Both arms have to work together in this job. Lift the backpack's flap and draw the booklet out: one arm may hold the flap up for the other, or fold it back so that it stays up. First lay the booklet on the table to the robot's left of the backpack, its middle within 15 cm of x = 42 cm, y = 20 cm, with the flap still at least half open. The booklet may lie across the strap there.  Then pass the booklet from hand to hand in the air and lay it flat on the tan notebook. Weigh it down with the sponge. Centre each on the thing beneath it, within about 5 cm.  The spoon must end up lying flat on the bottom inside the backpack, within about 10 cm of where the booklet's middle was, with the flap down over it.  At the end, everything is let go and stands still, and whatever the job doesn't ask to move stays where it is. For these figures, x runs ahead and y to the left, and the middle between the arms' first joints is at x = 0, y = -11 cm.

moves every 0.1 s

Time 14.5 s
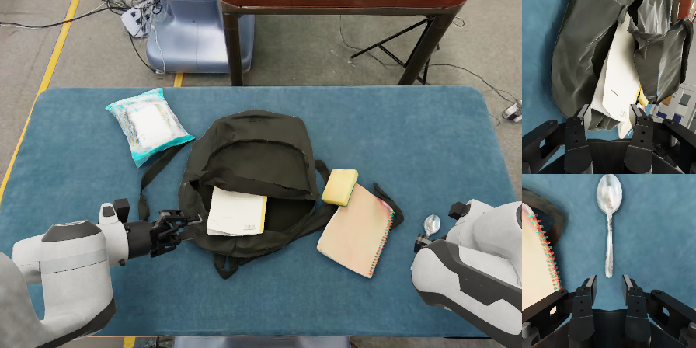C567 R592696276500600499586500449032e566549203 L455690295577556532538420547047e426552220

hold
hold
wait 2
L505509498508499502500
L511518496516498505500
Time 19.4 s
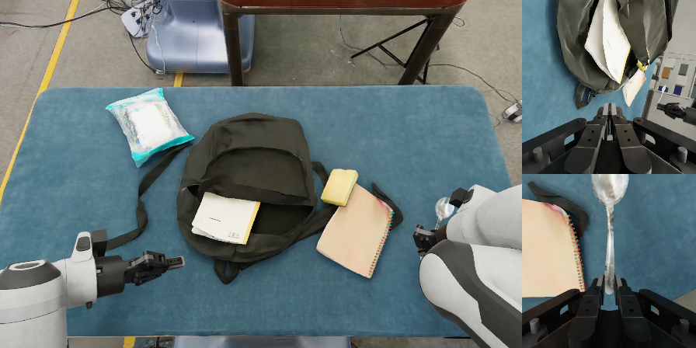C567 R583681277500600500586500449012e568549184 L448682273584549524543414527001e424549205

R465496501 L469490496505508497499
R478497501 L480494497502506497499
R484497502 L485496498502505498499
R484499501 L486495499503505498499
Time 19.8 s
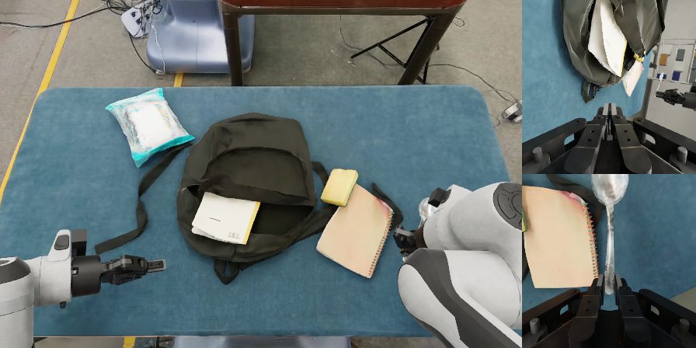C567 R574680277500600499586500449012e567549182 L440680272587546518543412519001e421549207

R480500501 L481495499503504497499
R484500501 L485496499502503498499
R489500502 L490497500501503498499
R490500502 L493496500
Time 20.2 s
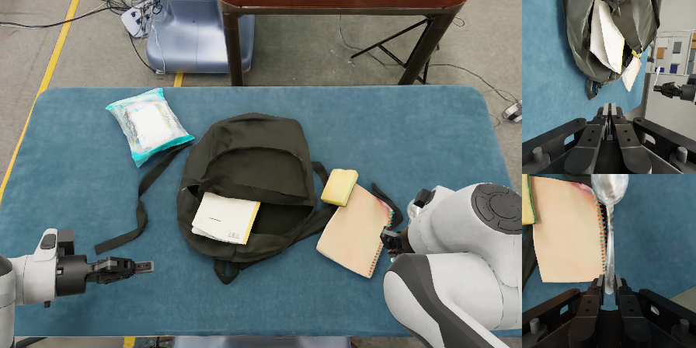C567 R568681277500600499586499449012e567549182 L434679271588544516542410514001e418550210

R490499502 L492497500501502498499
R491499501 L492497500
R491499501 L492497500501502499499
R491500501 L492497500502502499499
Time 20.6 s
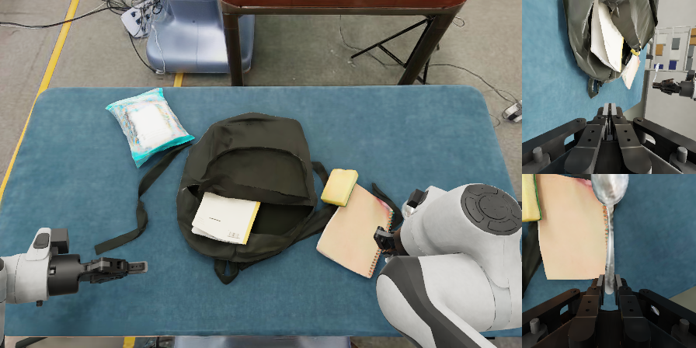C567 R565680277500600499586499449012e567549181 L431679270589543514542410511001e417551211

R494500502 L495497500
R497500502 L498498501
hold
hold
